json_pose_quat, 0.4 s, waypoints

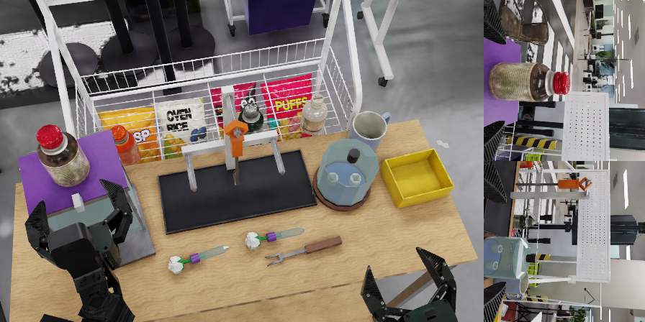R 382 -229 253, 98 18 1, 18 -98 4, 94. L 544 298 375, 95 26 -16, 26 -97 0, 94. Camera 152 77 1088, 47 -8 -88, -17 -99 0
{"right": {"position": [0.382, -0.229, 0.253], "rotation": [0.050, -0.698, -0.077, -0.711], "gripper": 0.094}, "left": {"position": [0.544, 0.298, 0.375], "rotation": [0.086, -0.757, -0.099, -0.640], "gripper": 0.094}}

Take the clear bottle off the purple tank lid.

{"left": {"position": [0.555, 0.300, 0.380], "rotation": [0.088, -0.759, -0.104, -0.637]}}
